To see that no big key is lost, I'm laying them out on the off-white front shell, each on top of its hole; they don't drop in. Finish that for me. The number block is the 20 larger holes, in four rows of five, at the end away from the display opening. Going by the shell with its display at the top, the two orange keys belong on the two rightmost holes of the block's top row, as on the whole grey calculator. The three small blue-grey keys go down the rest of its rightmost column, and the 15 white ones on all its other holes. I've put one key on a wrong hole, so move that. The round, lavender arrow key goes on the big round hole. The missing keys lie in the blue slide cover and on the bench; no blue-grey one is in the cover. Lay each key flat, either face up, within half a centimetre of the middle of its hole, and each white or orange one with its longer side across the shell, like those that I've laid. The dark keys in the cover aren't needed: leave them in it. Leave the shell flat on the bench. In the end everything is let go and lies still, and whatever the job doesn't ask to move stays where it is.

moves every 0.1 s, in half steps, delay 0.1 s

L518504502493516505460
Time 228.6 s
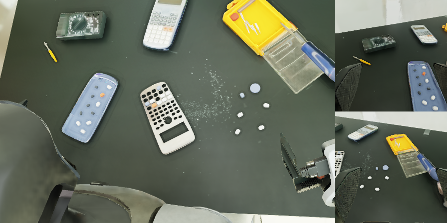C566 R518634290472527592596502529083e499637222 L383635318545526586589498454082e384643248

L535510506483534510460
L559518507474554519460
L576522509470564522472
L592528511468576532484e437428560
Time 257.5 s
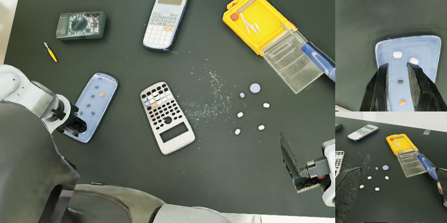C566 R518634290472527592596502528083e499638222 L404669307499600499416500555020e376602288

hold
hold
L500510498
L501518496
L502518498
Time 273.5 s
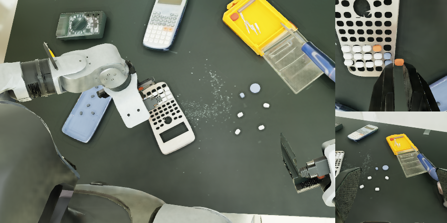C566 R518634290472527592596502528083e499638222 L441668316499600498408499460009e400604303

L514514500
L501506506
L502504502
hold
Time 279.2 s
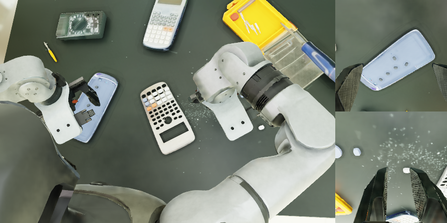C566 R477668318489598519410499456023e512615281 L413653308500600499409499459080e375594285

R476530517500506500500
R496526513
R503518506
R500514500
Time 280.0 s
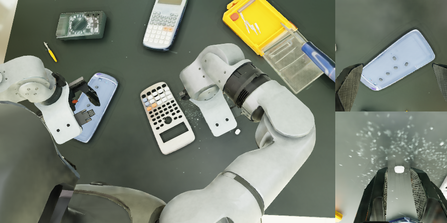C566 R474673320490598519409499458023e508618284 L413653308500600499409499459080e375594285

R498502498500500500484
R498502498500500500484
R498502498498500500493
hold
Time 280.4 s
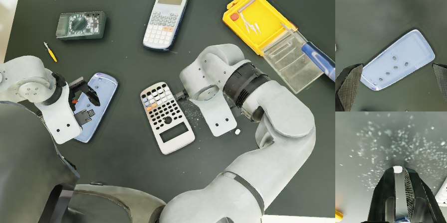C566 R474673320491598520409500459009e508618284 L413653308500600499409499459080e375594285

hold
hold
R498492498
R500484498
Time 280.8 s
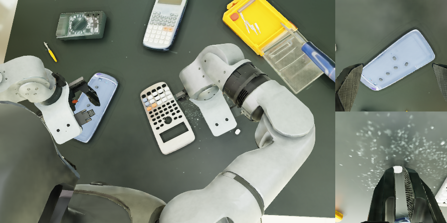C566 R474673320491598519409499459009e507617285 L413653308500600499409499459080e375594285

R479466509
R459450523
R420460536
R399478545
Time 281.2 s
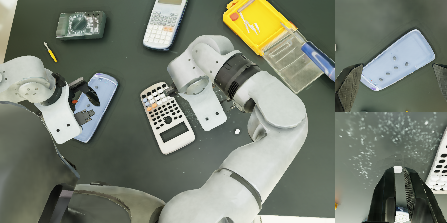C566 R466667323490598519410499457009e501615289 L413653308500600499409499459080e375594285

R405504544500506500500
R429522541500508498500
R476524531503508496500
R501518522503506494500
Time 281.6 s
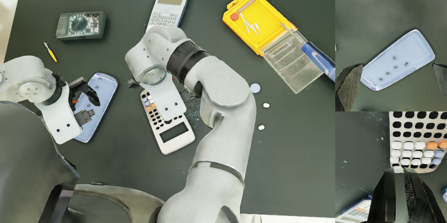C566 R449669328488598517410497457009e488614295 L413653308500600499409499459080e375594285

R512506515503504496500
R507502509
R503496508
R501494508
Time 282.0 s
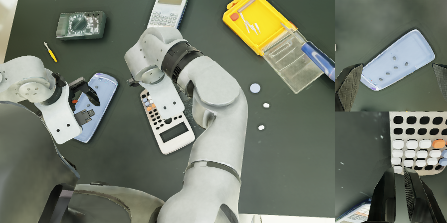C566 R451671329490598518409499459009e485614295 L413653308500600499409499459080e375594285

R501494506
R501496506
R500498504
hold
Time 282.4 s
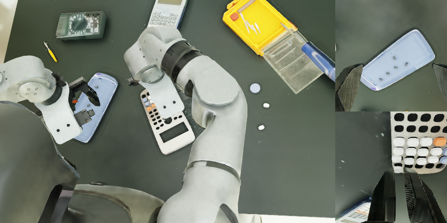C566 R451670330491598519409499459009e485614295 L413653308500600499409499459080e375594285

hold
hold
hold
R500500500500500500508
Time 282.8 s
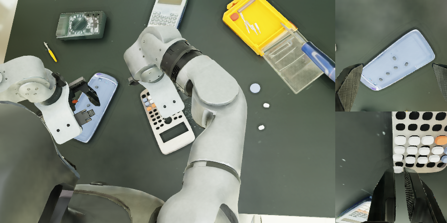C566 R451670330491598519409500459009e485614295 L413653308500600499409499459080e375594285

R500500500500500500508
R500500500500500500505
hold
hold
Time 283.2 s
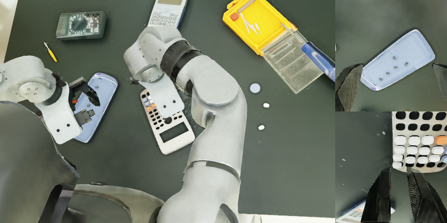C566 R451670330491598519409500459016e485614295 L413653308500600499409499459080e375594285

hold
R500492500
R500486500
R518478484500494502507
R536476467498486502506
R561480440499474504500
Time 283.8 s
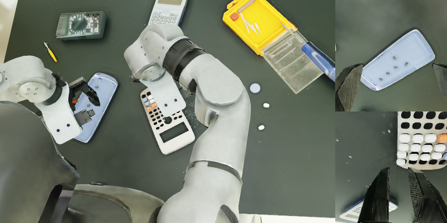C566 R454668329492598520409501459020e489613294 L413653308500600499409499459080e375594285

R575486424499468504500
R594494412500464502500
R595496408500460502500
R598502413502460502500
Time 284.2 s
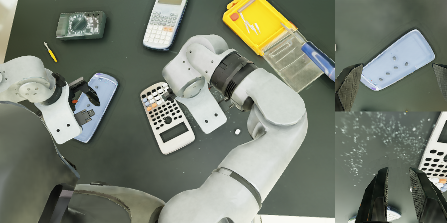C566 R472667314487598515418498442022e509615284 L413653308500600499409499459080e375594285

R591506418502460502500
R573514441504466501500e558482416
R562516466510472499500e546460434
R534522486508482499500
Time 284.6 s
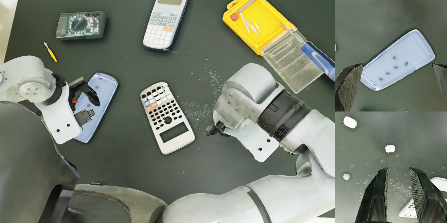C566 R486669302484598512429497429022e520615271 L413653308500600499409499459080e375594285

R504528487502488502500
R498522496
R503516496
R505512495e502488502
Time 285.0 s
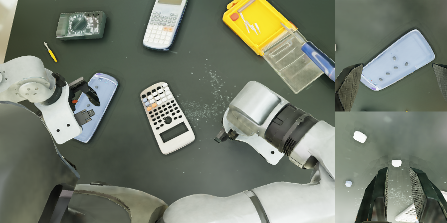C566 R488672301482597514435499424022e523611267 L413653308500600499409499459080e375594285

R507508495e502486502
R507508491
R505508489494504501500
R505504491
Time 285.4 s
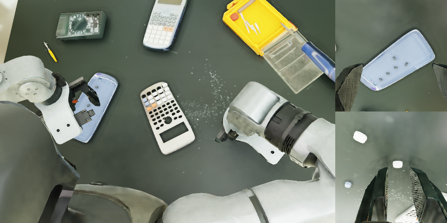C566 R488673301482597514435499424022e523610267 L413653308500600499409499459080e375594285

R505502495
hold
hold
hold
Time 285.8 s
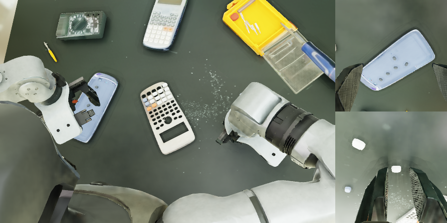C566 R488673300482598513434498425022e523610267 L413653308500600499409499459080e375594285

hold
R500500500500500500485
R500500500500500500485
R500500500500500500494
hold
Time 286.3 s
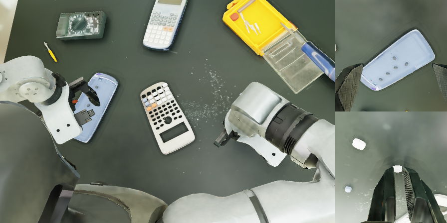C566 R488673300482598513434498425009e523610267 L413653308500600499409499459080e375594285

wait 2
R500492500
R500482500
R481470512500506500500
R461462527502512500500
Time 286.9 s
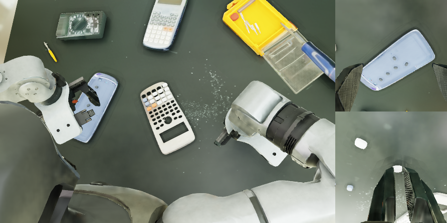C566 R489671300483598514433499426009e522610269 L413653308500600499409499459080e375594285

R427468545498522500500
R406474558496530500500e435508591
R383486567494534503500e412504600
R390496572494540499500
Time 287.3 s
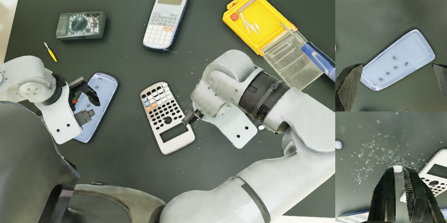C566 R472665313485597519424501435009e511612282 L413653308500600499409499459080e375594285

R388510570492540499500
R392512574494540499500
R422518566498536498500
R444522555500530498500
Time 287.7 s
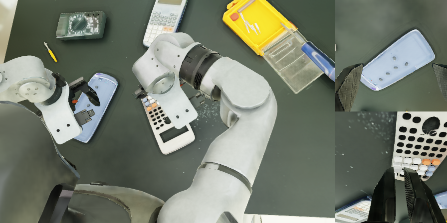C566 R450667324488598518412498452009e493613294 L413653308500600499409499459080e375594285

R472520534502518498500
R488514520502508498500
R501504510
R497498504
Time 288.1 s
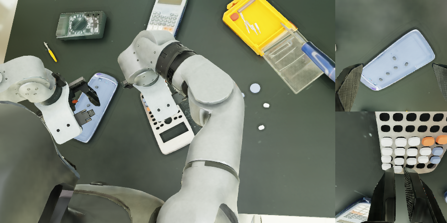C566 R448671329492598519408500461009e484613296 L413653308500600499409499459080e375594285

R492496503
R492494503
R492494501
R492494501
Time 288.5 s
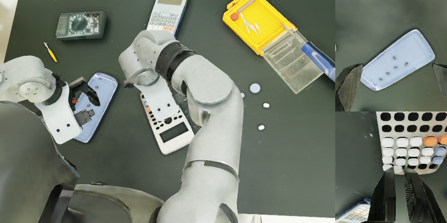C566 R448671329491598518408499461009e484613296 L413653308500600499409499459080e375594285

R494496501
R496496500
hold
hold
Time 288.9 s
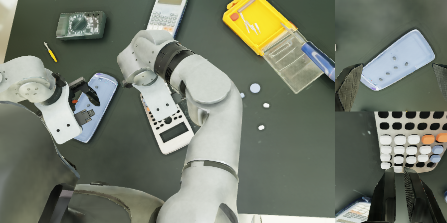C566 R447671329491598519408500460009e484613296 L413653308500600499409499459080e375594285

hold
hold
R500500500500500502508
R500500500500500502508
R500500500500500500505
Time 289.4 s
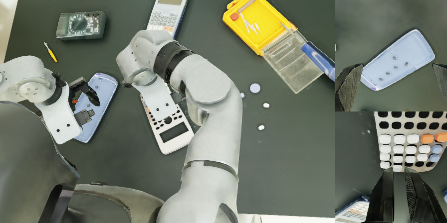C566 R447670329491598519409500459016e484613296 L413653308500600499409499459080e375594285

hold
hold
hold
R500494500
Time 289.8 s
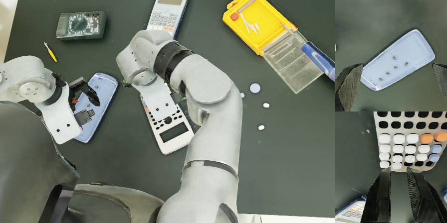C566 R447670329491598519409500459016e484613296 L413653308500600499409499459080e375594285

R500486500
R519480490500502502506
R540476479500502502506
R568480459498504502500
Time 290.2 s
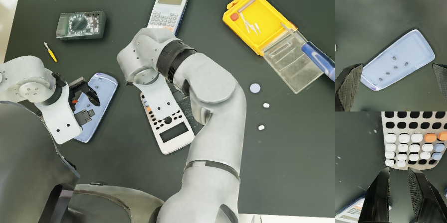C566 R452668328493598520408501462021e490613294 L413653308500600499409499459080e375594285

R578484444498502502500
R592488432499502504500
R604490431502502504500
R606496428503502506500
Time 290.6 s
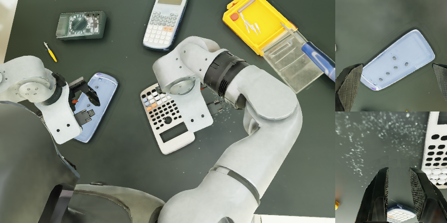C566 R469667319495598519406501466021e505613287 L413653308500600499409499459080e375594285

R606498430503502506500
R601502439502500504500
R596506446502500504500e549484407
R578514460e531492426
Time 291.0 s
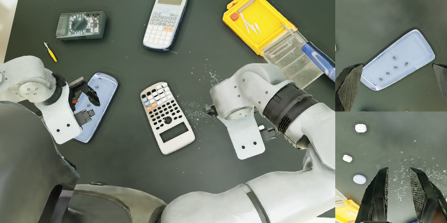C566 R492668305493598518404498471021e522610269 L413653308500600499409499459080e375594285

R561518474504500500500
R533516494506500499500
R518520500
R504516501
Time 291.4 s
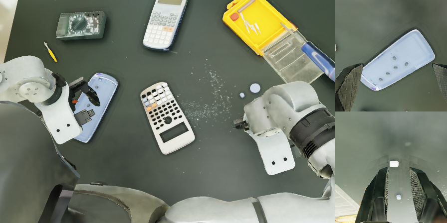C566 R500671302493598519404498471021e525609261 L413653308500600499409499459080e375594285

R504514500
R508510497
R505508495
R505506493
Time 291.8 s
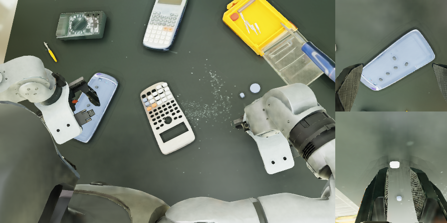C566 R499673303492597521404498471021e525611261 L413653308500600499409499459080e375594285

R505506493
R505504493
R505504493
R505504495
R506502497
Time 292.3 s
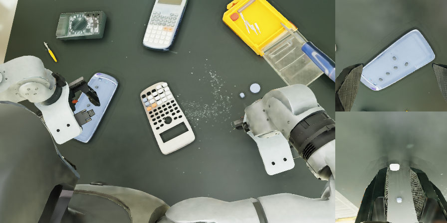C566 R500673302492598520404498471021e525611261 L413653308500600499409499459080e375594285

R504502498
hold
hold
hold
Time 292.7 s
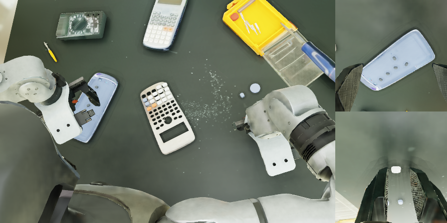C566 R500673302493598520404499472021e525611261 L413653308500600499409499459080e375594285

hold
R500500500500500500485
R500500500500500500485
R500500500500500500494
hold
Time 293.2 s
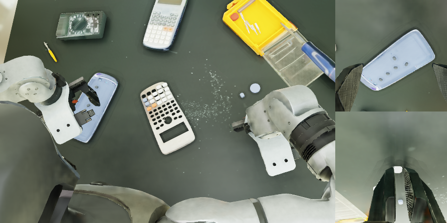C566 R500673302493598520404499472009e525611261 L413653308500600499409499459080e375594285

hold
hold
R500490500
R500482500
R477470509500498500500
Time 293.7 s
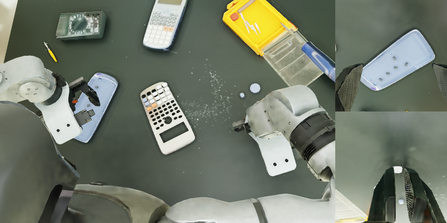C566 R501672302494598520404500472009e524610262 L413653308500600499409499459080e375594285

R456464520500496502500
R421470532498494502500
R399482535496494502500
R374492542494494503500
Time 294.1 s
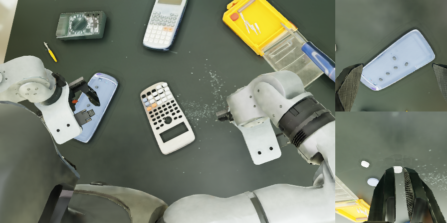C566 R488666308492597523406500467009e520612270 L413653308500600499409499459080e375594285

R373496548494496499500
R367500553494496499500
R374504556494496497500
R378508553496496499500
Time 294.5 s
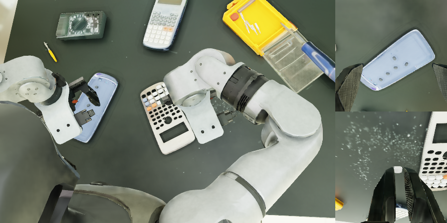C566 R463665318490597520408499461009e504616286 L413653308500600499409499459080e375594285

R388512554498496498500
R422518550
R439520542500500498500
R471520526
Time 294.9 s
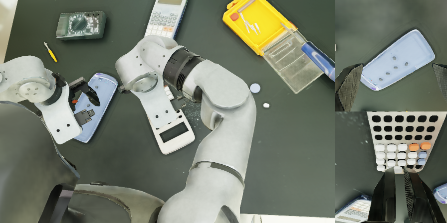C566 R446669326490598519408498460009e487615294 L413653308500600499409499459080e375594285

R492514515
R501504506
R494500501
R492498501
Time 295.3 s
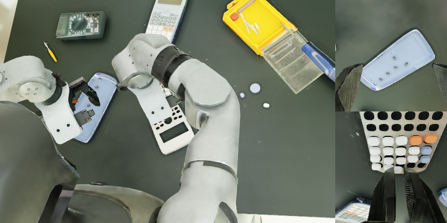C566 R445671327491598519408499461009e483615295 L413653308500600499409499459080e375594285

R492496501
R492494501
R494494501
R494494501
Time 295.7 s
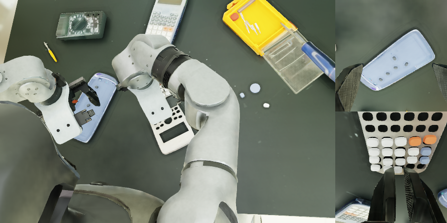C566 R445671327491598519408499460009e482615295 L413653308500600499409499459080e375594285

R494496501
R496496500
hold
hold
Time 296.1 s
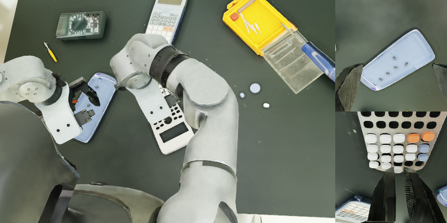C566 R444670328491598519408499460009e482615295 L413653308500600499409499459080e375594285

hold
R500500500500500500508
R500500500500500500508
R500500500500500500505
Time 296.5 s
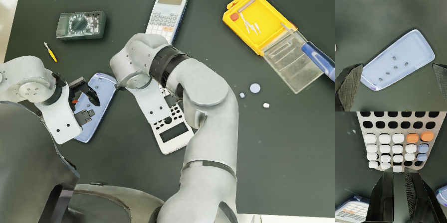C566 R444670327490598519408499460015e482615295 L413653308500600499409499459080e375594285

hold
hold
hold
R500494500
R500486500
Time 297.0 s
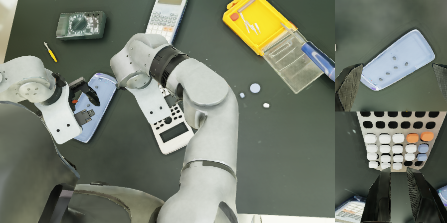C566 R444670327491598519408499460016e483615295 L413653308500600499409499459080e375594285

R523480493500510500506
R547476488500518500506
R578480480500532502500
R589484471500536504500
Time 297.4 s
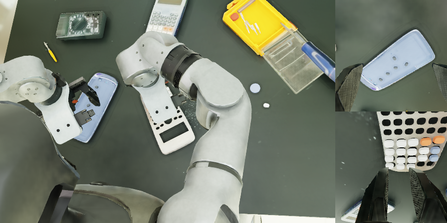C566 R451668327494598520405501467021e489615294 L413653308500600499409499459080e375594285

R610488464500542504500
R625488464502546504500
R626494462502546504500
R627496464505546505500
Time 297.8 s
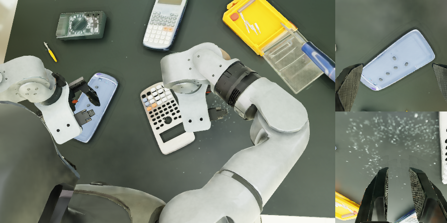C566 R478667320502598520400502499021e509617282 L413653308500600499409499459080e375594285

R619500471505544505500
R618502477504544503500
R585512483504536503500
R573518489504532500500
